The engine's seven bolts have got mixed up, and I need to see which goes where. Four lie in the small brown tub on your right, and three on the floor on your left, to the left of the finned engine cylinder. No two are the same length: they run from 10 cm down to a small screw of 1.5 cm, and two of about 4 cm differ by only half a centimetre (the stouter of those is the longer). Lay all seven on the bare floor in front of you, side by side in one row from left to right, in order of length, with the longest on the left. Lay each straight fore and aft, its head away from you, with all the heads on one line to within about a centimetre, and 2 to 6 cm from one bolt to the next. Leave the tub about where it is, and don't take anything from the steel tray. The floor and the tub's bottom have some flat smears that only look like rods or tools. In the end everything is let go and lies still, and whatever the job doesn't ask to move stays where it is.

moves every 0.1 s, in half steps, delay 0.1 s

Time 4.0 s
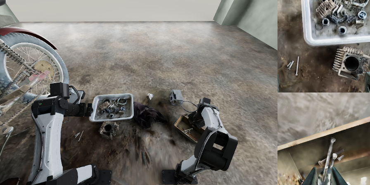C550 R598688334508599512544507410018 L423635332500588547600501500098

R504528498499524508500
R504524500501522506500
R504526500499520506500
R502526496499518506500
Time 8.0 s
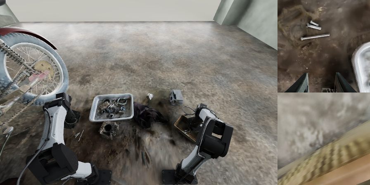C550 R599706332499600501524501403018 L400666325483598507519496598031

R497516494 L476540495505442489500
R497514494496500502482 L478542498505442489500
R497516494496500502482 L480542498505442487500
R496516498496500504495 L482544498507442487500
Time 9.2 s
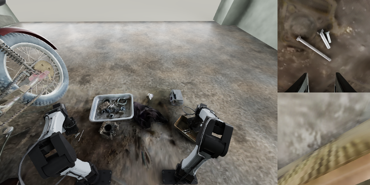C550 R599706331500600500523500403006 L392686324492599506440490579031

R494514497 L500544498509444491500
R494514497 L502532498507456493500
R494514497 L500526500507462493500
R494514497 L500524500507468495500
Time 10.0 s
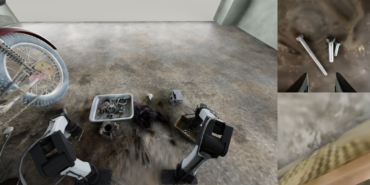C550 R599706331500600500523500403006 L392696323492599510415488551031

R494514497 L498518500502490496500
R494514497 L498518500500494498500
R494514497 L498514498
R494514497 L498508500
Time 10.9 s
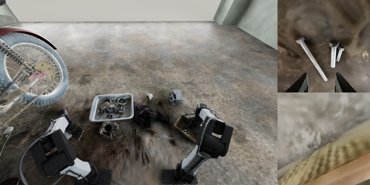C550 R599706331500600500523500403006 L392699323493599510413489548031

R494514497
R494514497
R494514497
R494514497
R498500502502500500494 L502510498498500496500
R499484506508500497494 L507518495495500493500
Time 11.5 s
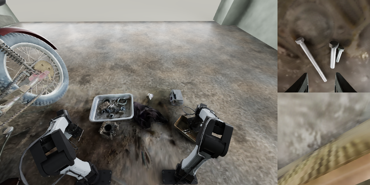C550 R599706331500600500523500403006 L392699323493599510412489547031

R503460510515498494494 L509530491489500493500
R506436517523498488494 L509536489487502491500
R505410509521498490494 L509536489487502491500
R504396498515498492495 L509532489487502493500
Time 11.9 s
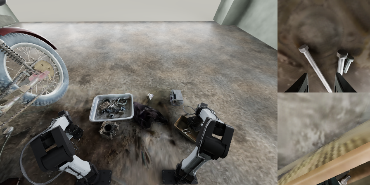C550 R600702333502600505523504403006 L393704322498600504412496547031

R499396492508492497494 L507522493490502495500
R498396496511486495494 L505514494494502497500
R477408493511478495494 L504510496
R455420489510474497494 L504508496
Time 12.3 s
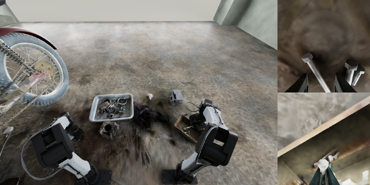C550 R599689330502600505525505403006 L394707321500600501412500547031

R435442485508472499495 L504508496
R421456487508468499494 L504510496
R411474482506468499495 L504508496
R407490470500470500494 L504508496
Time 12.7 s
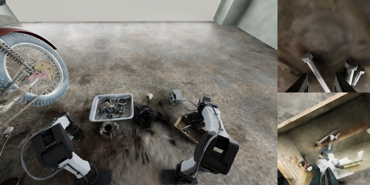C550 R590681329502600508536507407006 L394707321500600501412500547031

R407500466498472502494 L504508496
R409502466498474502494 L504510496
R409502464498476502494 L504508496
R409500464498478502494 L504508496
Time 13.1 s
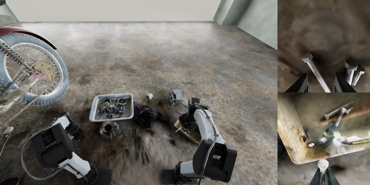C550 R576681326500600508550507414006 L394707321500600501412500547031

R412502462498480502494 L504508496496502498468
R414502462498480502494 L504508496496502498468
R416504461498480502494 L504508496496502498490
R416504461498480502494 L504506496496502500495
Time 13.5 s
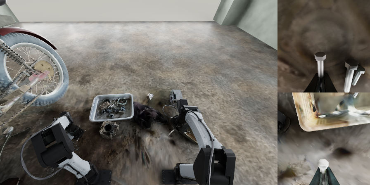C550 R562682323498600506562506421006 L394707321500600501412500547005

R416504461496480502494 L504508496496502500495
R418504461496482502494 L504508496496502500495
R420506461496482502494 L504506496
R420506459496482502494 L504506496
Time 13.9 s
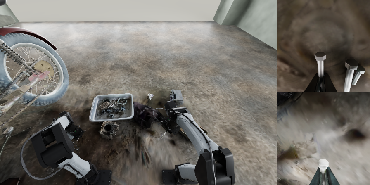C550 R548682320497600504571505430006 L394707321500600501412500547005

R420508459496482502494 L504506496
R422510459494482501494 L504508496
R424510464494482501494 L504508496
R423512465492482499494 L504508496
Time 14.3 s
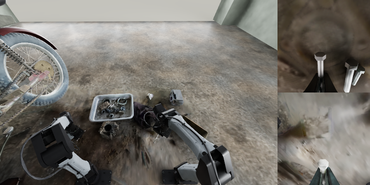C550 R534683315496600502580505440006 L394707321500600501412500547005

R419508471494482499494 L504506496
R416500477498480502494 L504506496
R414496479500480504494 L504506496
R414496481500480504494 L504506496
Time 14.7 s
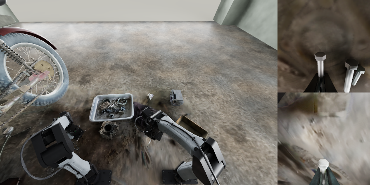C550 R521685310498600497586500450006 L394707321500600501412500547005

R412496480500480504494 L504508496
R412498480500480504494 L504508496
R412498478500480504494 L504508496
R412498478500480504494 L504508496
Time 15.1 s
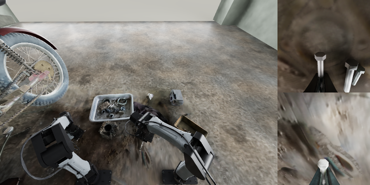C550 R508686306498600495592500460006 L394707321500600501412500547005

R412498478500478504494 L504506496
R412498476500478502494 L504506496
R414502475498478502494 L504506496
R416504475498478502494 L504508496
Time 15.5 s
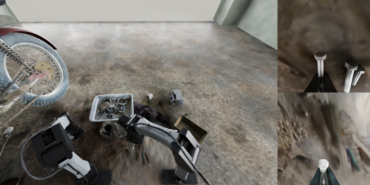C550 R494687304498600494596500471006 L394707321500600501412500547005

R420512473496476502494 L504508496
R423518471496476500494 L504506496
R433532473496474500494 L504508496
R443538474496474500494 L504506496
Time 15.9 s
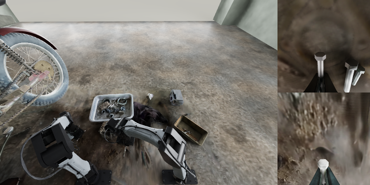C550 R480691301499600492598499481006 L394707321500600501412500547005

R462528480498480502494 L504506496
R469526487500480504494 L504508496
R477524489500482504494 L504508496
R481528488500482502494 L504508496
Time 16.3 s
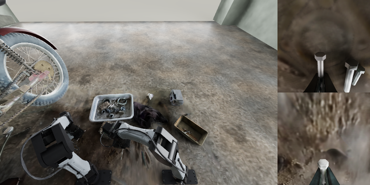C550 R475697299501600490599498488006 L394707321500600501412500547005

R487520487498484500494 L504508496
R492518485498484500494 L504508496
R493516487500486500494 L504506496
R495518489500488502494 L504506496
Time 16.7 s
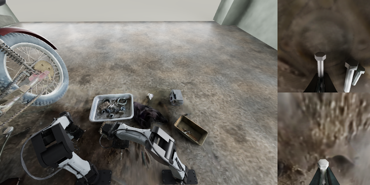C550 R474701299501599490600498492006 L394707321500600501412500547005

R500520486498488500494 L504508496
R504520484498488498494 L504506496
R510524483496490496494 L504506496
R510528481496492496494 L504506496
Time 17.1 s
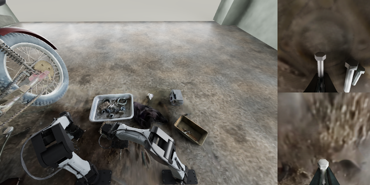C550 R472702300499600491600501494006 L394707321500600501412500547005

R512524481496492496494 L504508496
R512520481497492494494 L504508496
R510514483496492496494 L504506496
R510512483498492496494 L504508496
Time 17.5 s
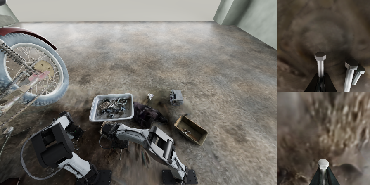C550 R472704300499600491600500495006 L394707321500600501412500547005

R508512483498492496494 L504508496
R510512483498492496494 L504508496
R507508487498492498494 L504506496
R505504492 L504506496
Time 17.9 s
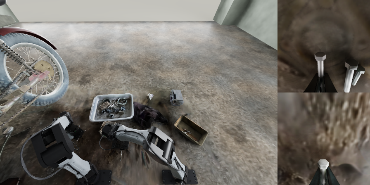C550 R473705298501599490600499496006 L394707321500600501412500547005

L504508496
L504508496
L504508496
L504508496
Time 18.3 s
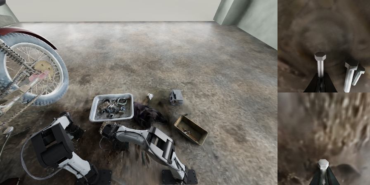C550 R473706298501599490600499499006 L394707321500600501412500547005

L504506496
R500498500500502500522 L502492500502502502495
R500498500500502500522 L499476506508502505495
R498498500500502500516 L495452511515502510495
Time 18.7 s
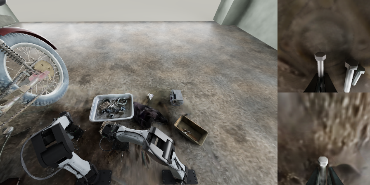C550 R473706298501599489600499499019 L394707321500600501412500547005

L490428519522502517495
L501410512521518514495
L514408500511534507495
R496484502502502504500 L525410495506550505495
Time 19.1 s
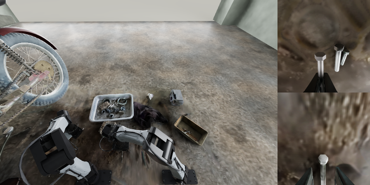C550 R473706298501599489600499499027 L394699321496600507413493549005

R491468505505500509500 L523406507510558505495
R485444506508500517500 L531406507511562507495
R481420508510502523500 L540408504511564507495
R513420513510508521500 L552420502509566507495
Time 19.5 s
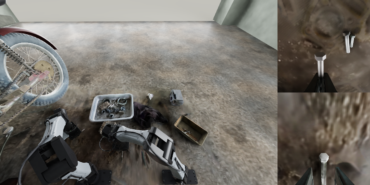C550 R473704298499600490600501499027 L399688318500600506426496568005

R546436519508516515500 L558428500510566505495
R574458522505522507500 L564444499510566505495
R583468531506528503500 L569454495510564505495
R583468535508530503491 L575464492510562505495
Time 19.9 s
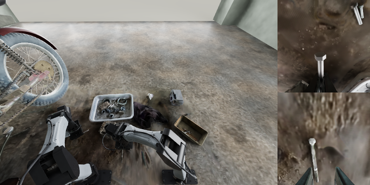C550 R480696298493600493600507494027 L409680316503600506451496587005

R583466535508530503491 L578476484506562505495
R584466537510530503495 L581488477502560502495
R586468538510528503500 L581494475500560502495
R589470534510528501500 L581494475500558502495
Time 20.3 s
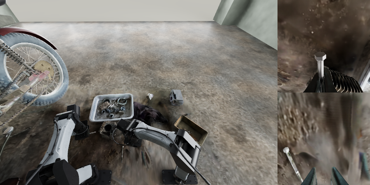C550 R492692302491600495598507480019 L422677314504600507480494598005

R589472534508528501500 L579492474502558502495
R591472532508528499500 L577492474502558502495
R593474530508526497500 L577494472502556502495
R594474526508526497500 L577494472502556504495
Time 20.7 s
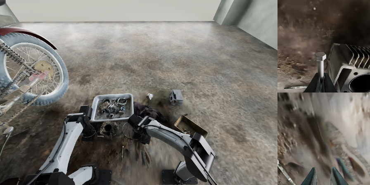C550 R505689306490599499594509466019 L435677310506600505510495599005

R594476526508524497500 L575494472500556504495
R596476527506522497500 L573494472500554504495
R596478527506522497500 L573496472502554502495
R594478524507520495500 L573496474502554504495
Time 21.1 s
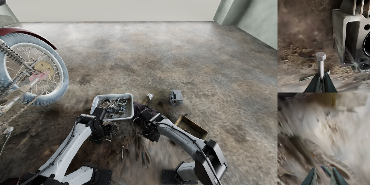C550 R519685310490599502587510452019 L449677306506600502539496592005

R594478522507520495500 L571496474502554504495
R594480520507518495500 L571498476502554504495
R594480520507518495500 L571496480504552504495
R595484518507518495500 L572498486506554505495
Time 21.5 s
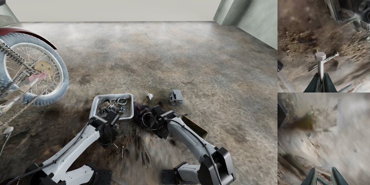C550 R533682315491599505580510440019 L461679300505600497564499577005

R595486518505518494500 L575500492508554503495
R597488517505518494500 L571512494508554501495
R595488516505518492500 L567520495508556501495
R595488516505516492500 L557534494508556501495
